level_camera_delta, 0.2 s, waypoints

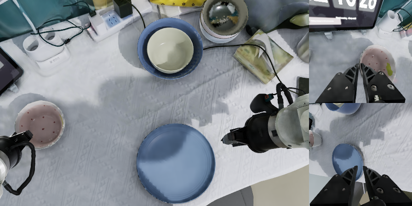R 176 853 113, -51 86 -2, 85 51 13, 17. L -337 893 128, 0 87 49, 82 -28 50, 5. Camera 965, 0 97 24, 100 0 0

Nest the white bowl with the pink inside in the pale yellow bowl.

R500500500500500500501 L501484501500500500495
